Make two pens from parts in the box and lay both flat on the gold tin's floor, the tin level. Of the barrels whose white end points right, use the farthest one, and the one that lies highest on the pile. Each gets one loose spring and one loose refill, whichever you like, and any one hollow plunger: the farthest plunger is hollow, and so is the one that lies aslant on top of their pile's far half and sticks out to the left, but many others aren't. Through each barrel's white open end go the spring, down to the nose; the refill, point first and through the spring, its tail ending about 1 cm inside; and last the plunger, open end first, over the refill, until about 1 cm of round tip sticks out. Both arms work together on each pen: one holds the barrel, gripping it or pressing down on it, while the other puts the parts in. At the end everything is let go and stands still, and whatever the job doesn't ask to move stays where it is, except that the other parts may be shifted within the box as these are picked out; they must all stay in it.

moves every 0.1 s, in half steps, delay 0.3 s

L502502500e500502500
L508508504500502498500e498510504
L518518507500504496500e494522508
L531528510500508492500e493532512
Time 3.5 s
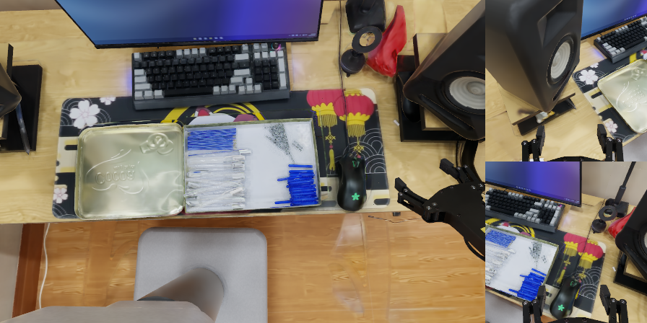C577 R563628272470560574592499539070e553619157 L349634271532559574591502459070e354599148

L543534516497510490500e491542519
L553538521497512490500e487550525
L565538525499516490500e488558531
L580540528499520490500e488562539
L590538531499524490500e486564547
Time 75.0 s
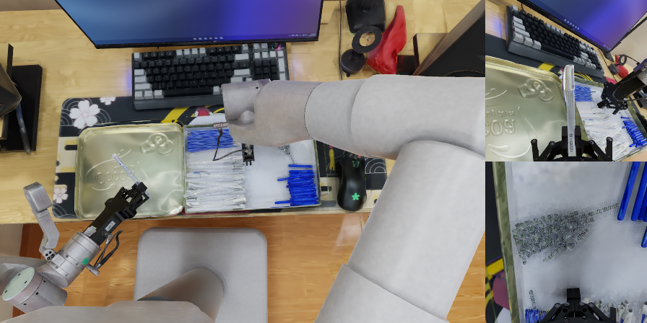C577 R497697298501600493513493401000e544577270 L440678277552533579573435478008e339617234

R526498501
R528498500
R532498500
R526498501
R514498501
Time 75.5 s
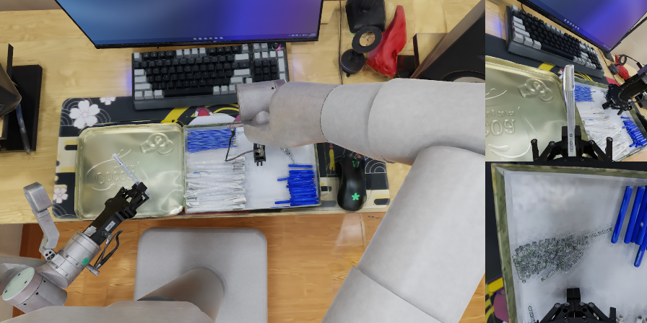C577 R504697298501600493513493401000e548576268 L440678277552533579573435478008e339617234

R504498500
R500490500
R502482502
R490484505502502500514
R478490503502502500509
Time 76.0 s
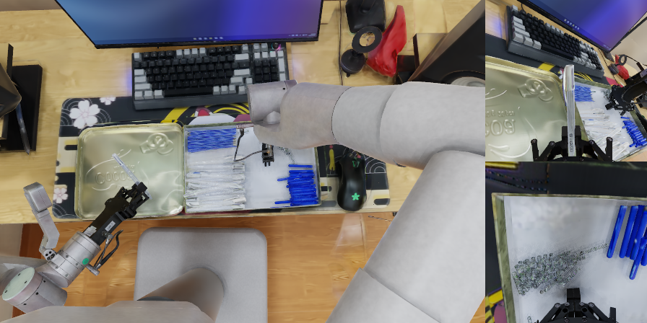C577 R507696298501600493513493401000e550575267 L440678277552533579573435478008e339617234

R468492502502500502507
R468494502504498502500
R476496499
R474496497
R472496500502500500500
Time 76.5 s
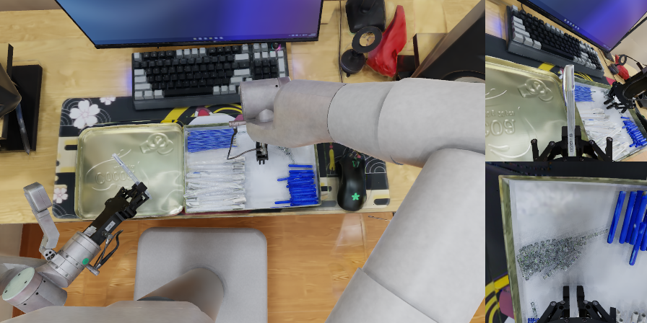C577 R503694299501600495512495401009e549574267 L440678277552533579573435478008e339617234

R470496502
R474496499
R476496499502500502500
R482496503
R484498499
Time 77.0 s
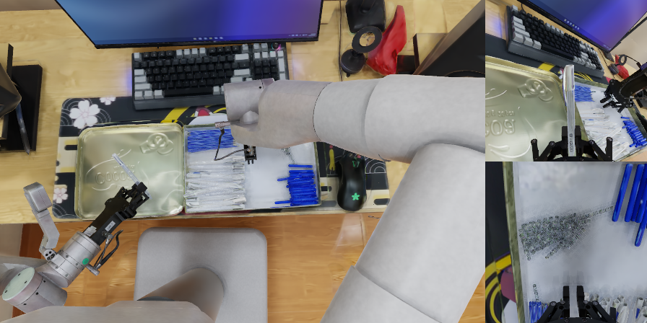C577 R496693299501600496513496401009e546574269 L440678277552533579573435478008e339617234

R484498499502500500500
R484498501
R484498499
R486498501
R488498501
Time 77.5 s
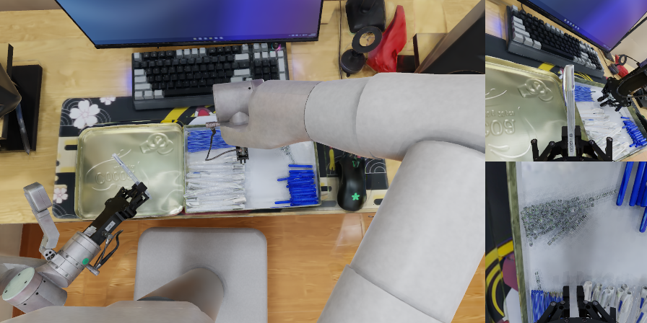C577 R493692299501600498512498401009e544575270 L440678277552533579573435478008e339617234

R490498501502500500500
R490498501
R490498499
R490498501
R492498500
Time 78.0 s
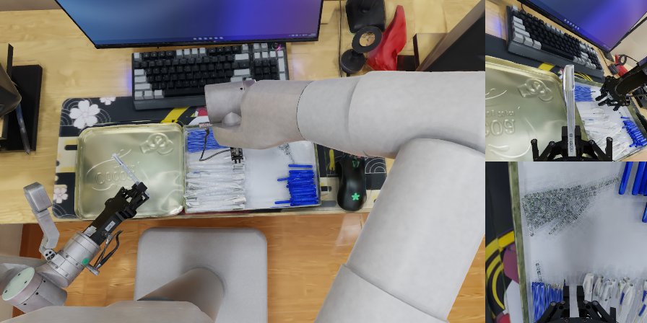C577 R490691299501600499512499401009e543575271 L440678277552533579573435478008e339617234

R492498500502500502500
R494498500
R494500498
R498492500
R498486500
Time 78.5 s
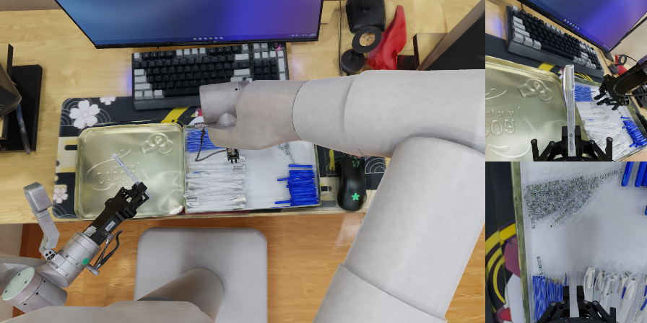C577 R488691299500600500513500401009e542575271 L440678277552533579573435478008e339617234

R498486502
R500492504
hold
hold
hold
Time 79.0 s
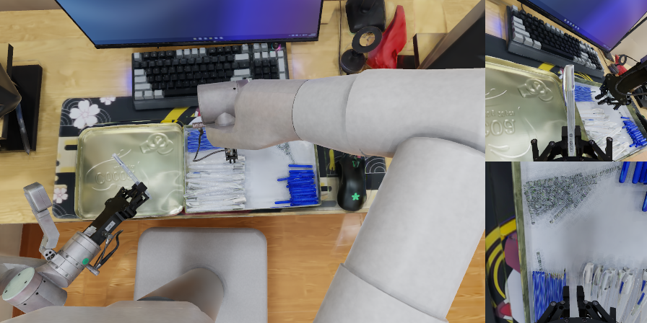C577 R487690299500600500513500401009e542574271 L440678277552533579573435478008e339617234

R510504505
R519512509
R527516513
R527518511
R525520511500498498500
R519516509
R510516503
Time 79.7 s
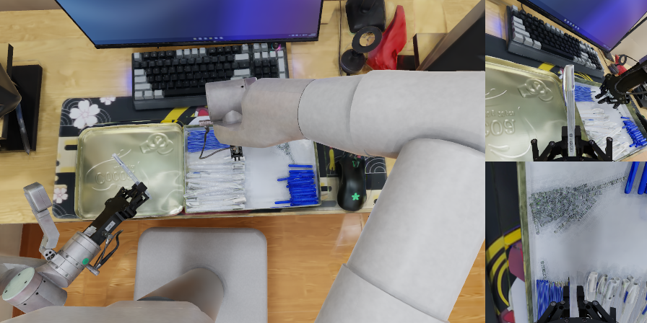C577 R491692301500600500513500401009e543575270 L440678277552533579573435478008e339617234

R504520500
R500518498
R498512498
R494506498
R494504498
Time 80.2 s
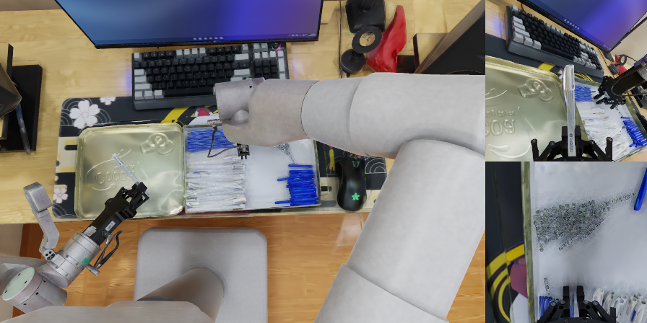C577 R494695302500600500514500401009e543576271 L440678277552533579573435478008e339617234

R494506500
R496508500
R498506500
R500506498
R500506498500500500495
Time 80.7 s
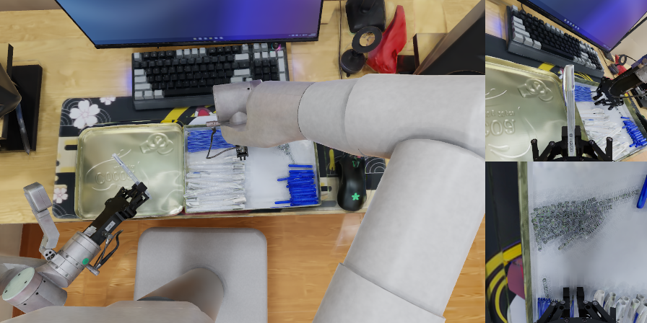C577 R493696302500600500514500401009e543577271 L440678277552533579573435478008e339617234

R500506498500500500495
R500506498500500500495
hold
hold
hold
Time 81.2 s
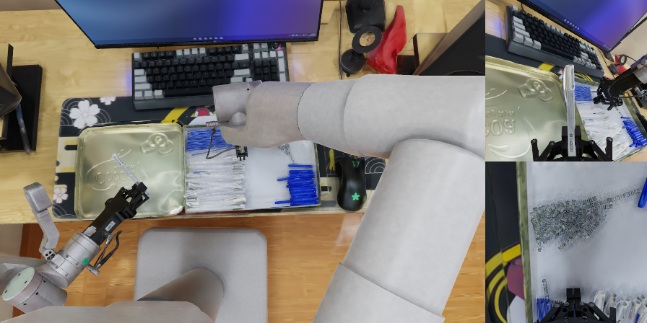C577 R493697302500600500514500401001e543578271 L440678277552533579573435478008e339617234

R504500500500500500508
R510496499
R520496497500504500500
R530496496500506500500
R530496496500508500500
R530496496500508500500
R530498494500510500500
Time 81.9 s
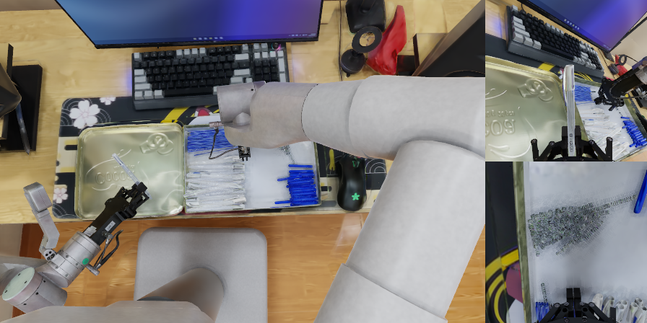C577 R496696302500600500512500401001e545577270 L440678277552533579573435478008e339617234

R532498494500510500500
R524498495500508500500
R524498495500510500500
R526498493500510500500
R532498490502512500500
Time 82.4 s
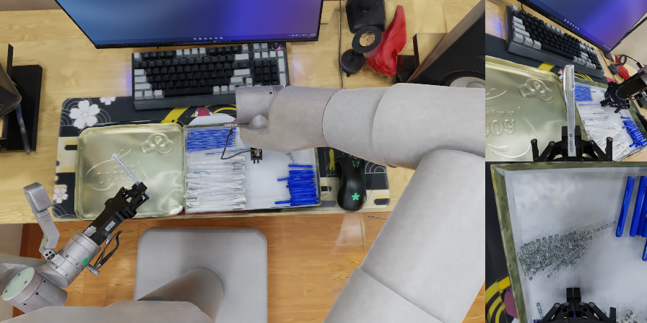C577 R503696300500600500505500400001e550577267 L440678277552533579573435478008e339617234

R526498493502510500500e529506480
R526498491500510500500
R525500489498512502500
R520500491498508502500
R512502493500506500500
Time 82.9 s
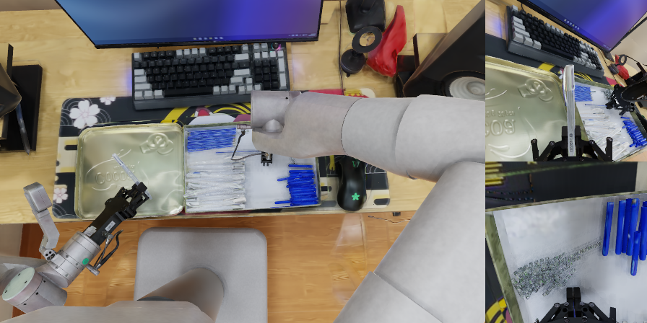C577 R508696299501600501497501400001e555577264 L440678277552533579573435478008e339617234

R508502496
R504500496500502500514
R502500498500502500509
R500500498500500500505
R500502494
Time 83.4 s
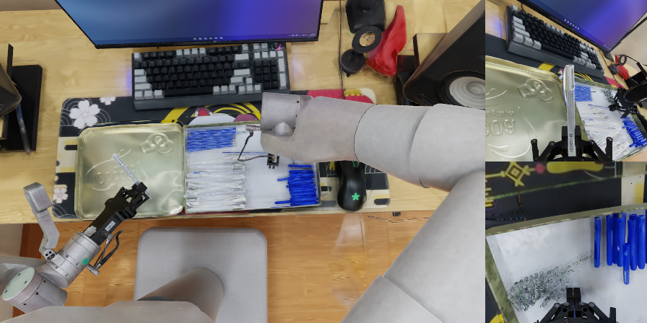C577 R512696297500600500491500400004e558578261 L440678277552533579573435478008e339617234

R500502494
R500502496
R500492496
R500484496
R490482505
R478488509
R468490510
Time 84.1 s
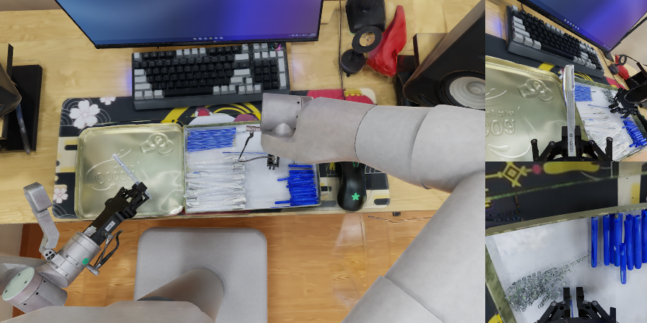C577 R512696297500600500492500400008e558578261 L440678277552533579573435478008e339617234

R466494508
R468494508e489512511
R474496507
R472496505
R470496506
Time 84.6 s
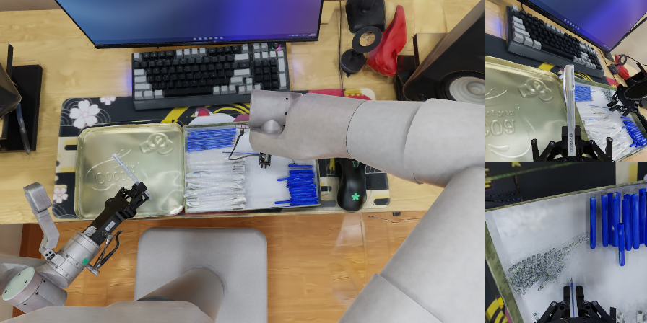C577 R506694297500600500491500400008e556577263 L440678277552533579573435478008e339617234

R466494508
R470494508
R472494507
R474496507
R482496507
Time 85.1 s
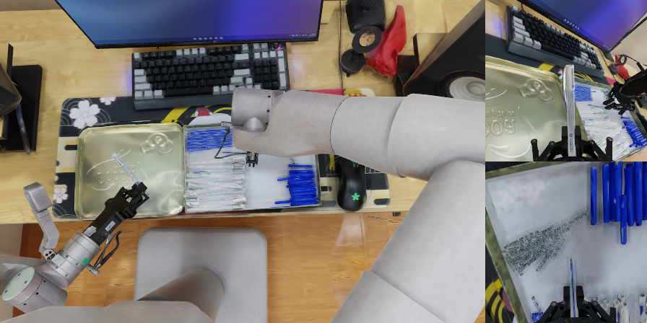C577 R499693298500600500491500400008e553579265 L440678277552533579573435478008e339617234

R484496505
R482496507
R480496507e481490511
R482496507e481488511
R484494509
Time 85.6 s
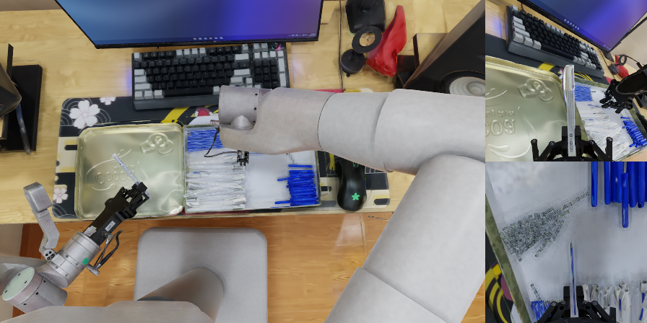C577 R495692298500600500492500400008e550580267 L440678277552533579573435478008e339617234

R484494509
R486494509
R488496507
R488496507
R488496505
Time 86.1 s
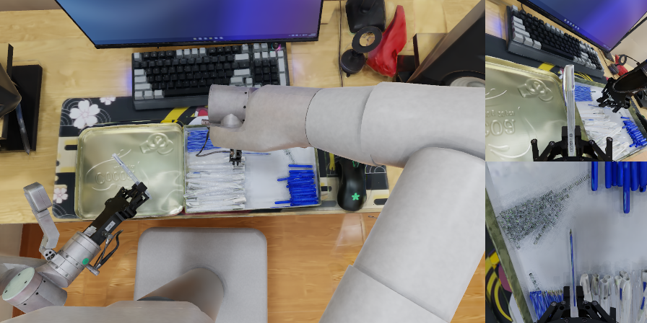C577 R491692298500600500492500400008e547579269 L440678277552533579573435478008e339617234

R490496505e486488507
R492498504e486488507
R495494510
R493494510
R492496508
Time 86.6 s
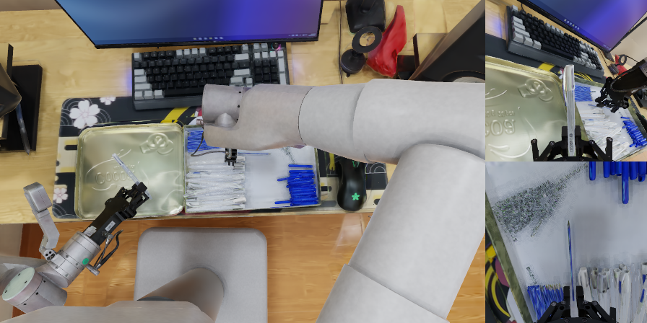C577 R489692298500600499491499400008e545579270 L440678277552533579573435478008e339617234

R492496506
R494488506
R496482504
R496484504
R498490506
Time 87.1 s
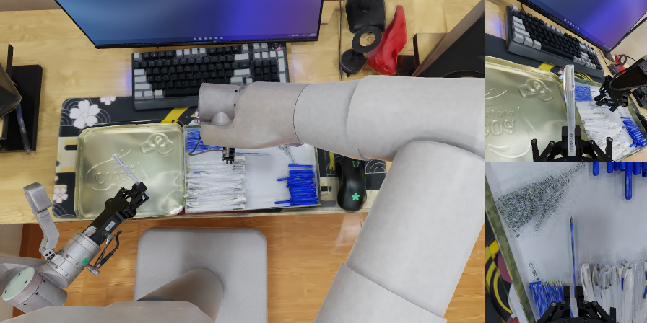C577 R488691299500600500492500400008e543578271 L440678277552533579573435478008e339617234

R500496506
R500496506
R500496506
R500496506
R500496504
R500498504
hold
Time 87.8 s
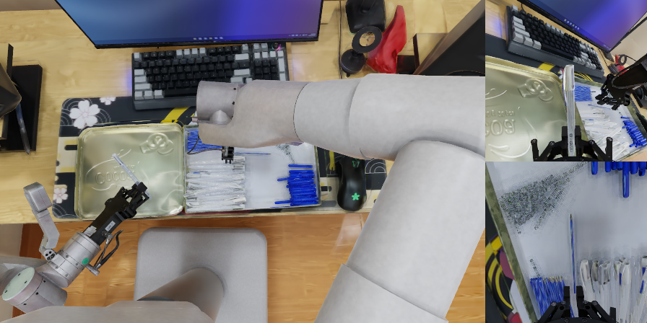C577 R487690299500600500492500400008e543577270 L440678277552533579573435478008e339617234

hold
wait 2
R510504497
R520508495
R530512492500496500500
R530514494
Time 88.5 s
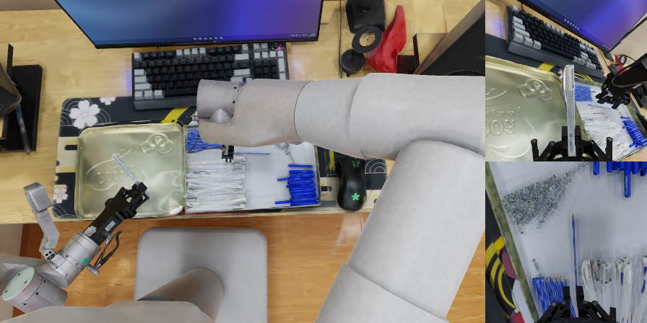C577 R488689300500600500492500400008e544577270 L440678277552533579573435478008e339617234

R522510495
R522508493498498500500
R524510493
R530512492500496500500
R530512492
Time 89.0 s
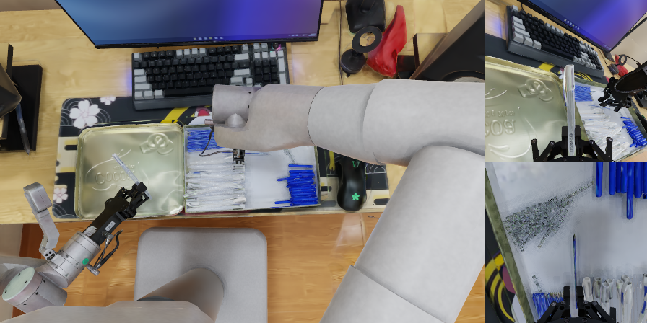C577 R493692299500600500494500400008e547576269 L440678277552533579573435478008e339617234

R522510493e521514489
R510514495e514522493
R500520492
R502516494
R500508498
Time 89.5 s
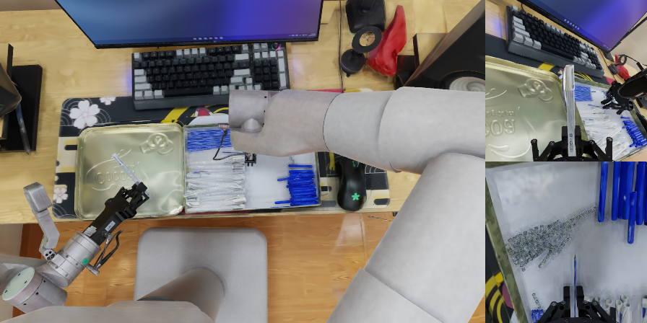C577 R499694298500600501496501400008e551577267 L440678277552533579573435478008e339617234

R500504506
R499502512
R496502506
R494502498
R482502497
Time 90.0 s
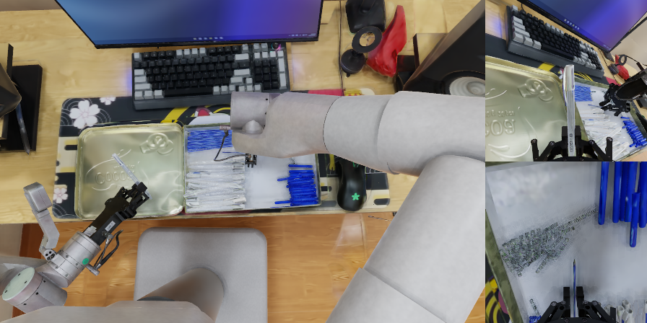C577 R499696299500600500495500400008e551579267 L440678277552533579573435478008e339617234

R472502496
R470504498
R478504497
R488506497
R494510498
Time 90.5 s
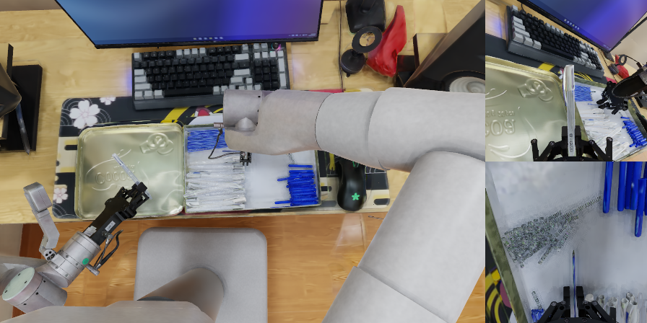C577 R495696299500600500496500400008e549580268 L440678277552533579573435478008e339617234

R498508498
R498506496
R500506496500498500495
R500506496500498500495
R500506496
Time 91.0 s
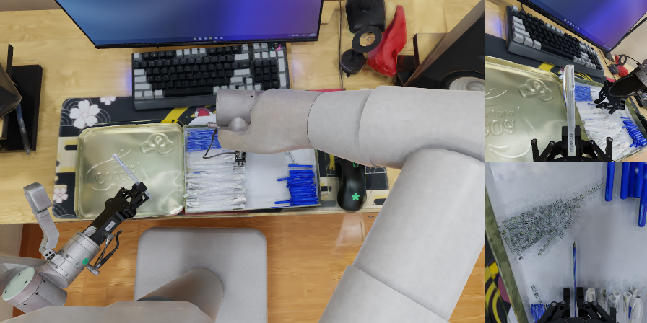C577 R494696299500600500496500400008e547581269 L440678277552533579573435478008e339617234

R500504496
R500504496
R500504496
R500492496
R500480496
R500468498
R502464504
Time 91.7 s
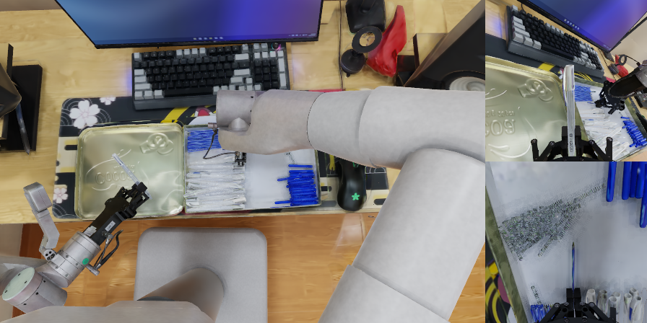C577 R493696299500600501496501400001e547580269 L440678277552533579573435478008e339617234

R500464506
R500464506
R500468504
R500480504
R500490504
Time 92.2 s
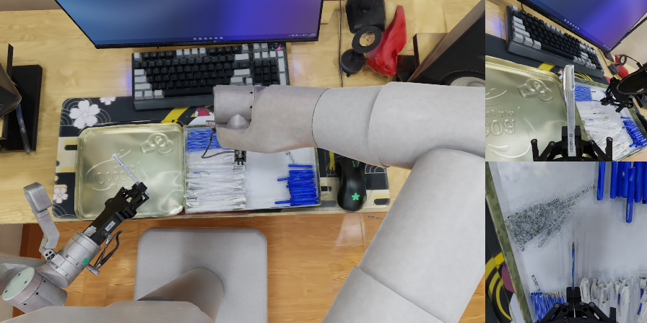C577 R493690298500600500497500400001e548577268 L440678277552533579573435478008e339617234

R500496502
R500496502
R500496502
hold
hold
hold
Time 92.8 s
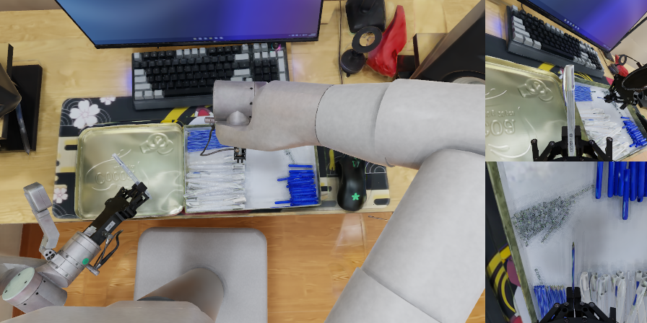C577 R493687299500600500497500400001e549575267 L440678277552533579573435478008e339617234

hold
R488496499500500504500e500498500
R452488499503502518500e504496498
R408472499508504536500e510494493
R378450499513506547500e513492489
R368432501515512551500e517490487
R374418505513518551500e515492487
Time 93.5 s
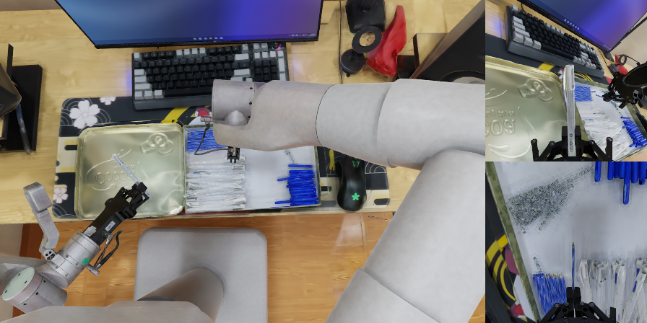C577 R484685299487599503494502400001e550574267 L440678277552533579573435478008e339617234

R394416508511522548500e515492487
R424428510508520538500e513492489
R456454506505512522500e508496494
R484480505502506508500e504498498
R496494502
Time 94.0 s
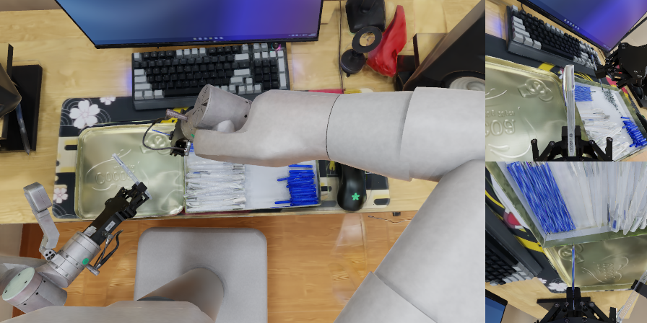C577 R456668300451586516478506403001e553572264 L440678277552533579573435478008e339617234

hold
hold
hold
R492496502502502502500e496500502
R468484506502506508500e488502509
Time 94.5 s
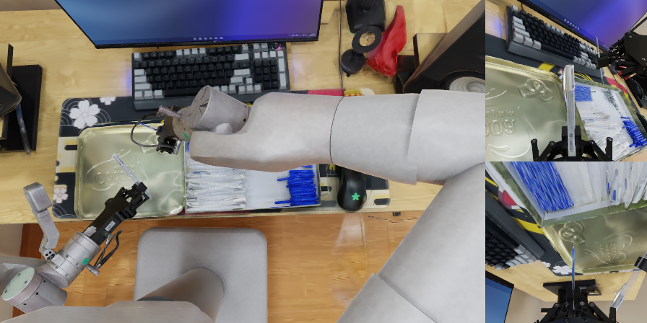C577 R453663300447582520474506404001e554572264 L440678277552533579573435478008e339617234

R438470509501512516500e477504517
R414460511501518522500e463506524
R406456511499526522500e455508528
R406456503495530522500e450510531
R414460497491532521500e447512529
R427472490489532515500e445512527
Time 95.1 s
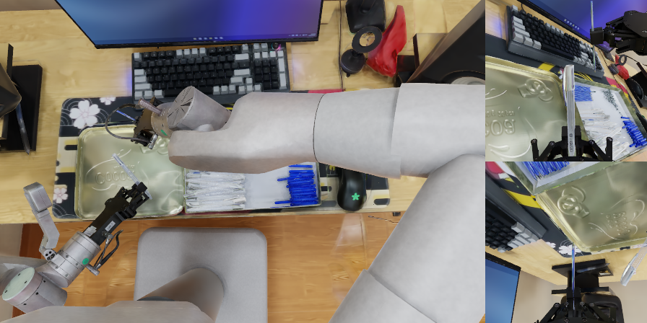C577 R440656304440575529460503408001e549572267 L440678277552533579573435478008e339617234

R441482483486530509500e447514523
R457490478484526505500e455512518
R469496480486522503500e465510514
R481500485492512502500e476508509
R489502491e490504505
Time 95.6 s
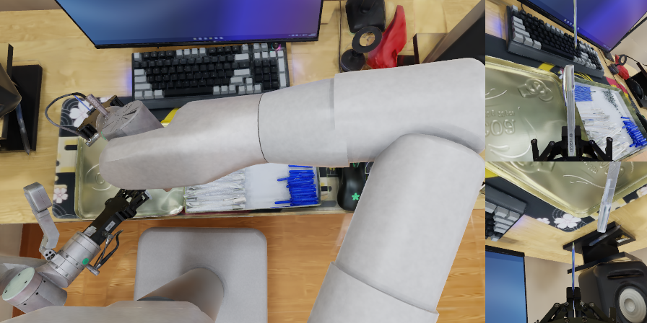C577 R423647303442571541433488427001e537575273 L440678277552533579573435478008e339617234

R498504496
R498504498
R498504498
R500504498
R500502498
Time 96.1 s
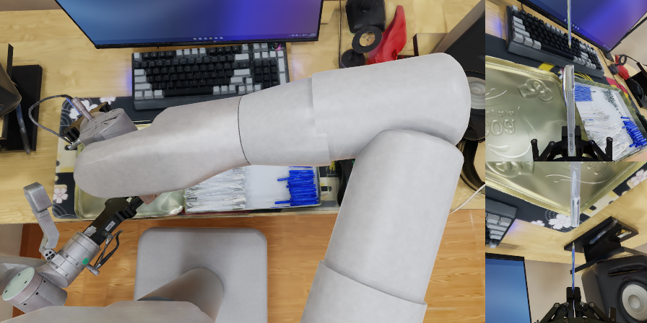C577 R421647302444571542430485431001e534576274 L440678277552533579573435478008e339617234

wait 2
R504508494
R509514485
R513516483
R513516485
R513518487
R513518485
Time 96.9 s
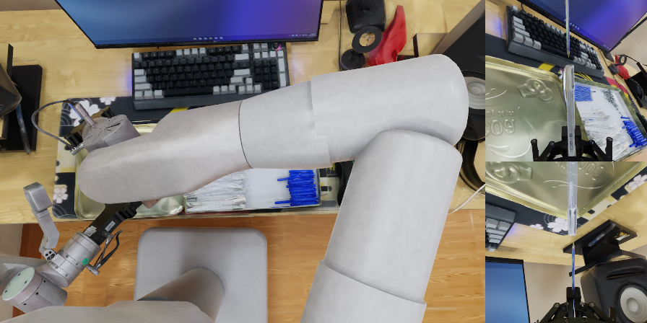C577 R422649299443571541430485431001e534577274 L440678277552533579573435478008e339617234

R513518485
R511514487
R511514489
R512512491
R510512491
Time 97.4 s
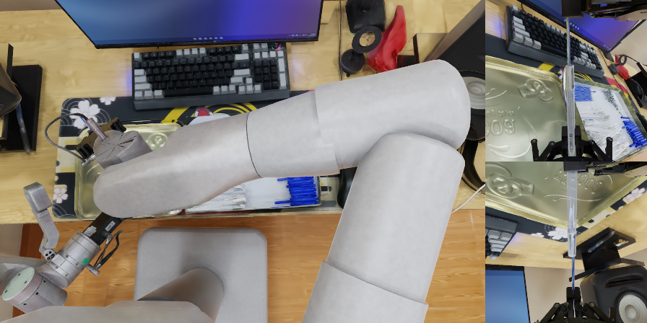C577 R424653296443571541430485431001e536578274 L440678277552533579573435478008e339617234

R510510491
R508510492
R508508494
R506506496
R506506496
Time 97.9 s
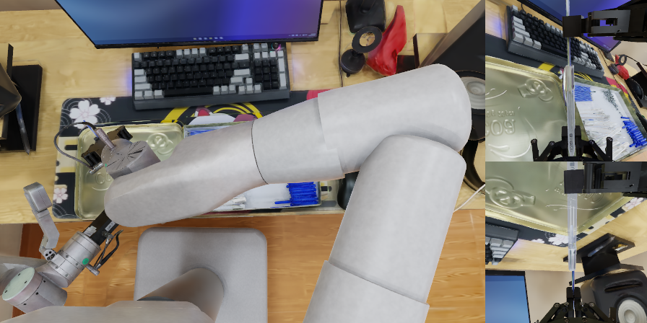C577 R426656293443571541430485431001e537580274 L440678277552533579573435478008e339617234

R506506496
R506506496
R506504498
R506504498
R506504498
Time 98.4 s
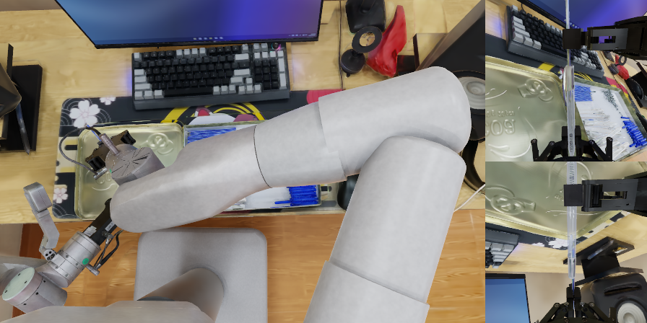C577 R427658292443571541430484431001e537581273 L440678277552533579573435478008e339617234

R506504496
R504504496
R504504498
R504504498
R506504498
